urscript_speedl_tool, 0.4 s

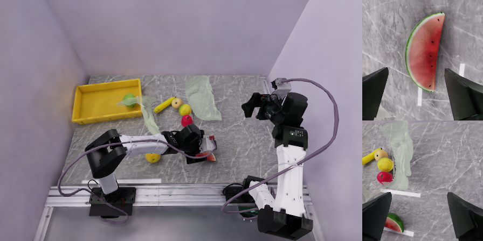R 301 638 467, -23 37 90, 97 16 18, 84. L 88 883 373, 66 73 18, 7 17 -98, 86. Camera 952, 1 85 52, 100 -1 0

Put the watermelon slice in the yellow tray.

speedl(in_tool([0.000, 0.000, 0.000, 0.00, 0.00, 0.00]), a=5) # right
rq_move(4) # right
speedl(in_tool([-0.019, 0.010, 0.068, -0.03, -0.07, 0.01]), a=5) # left
rq_move(2) # left
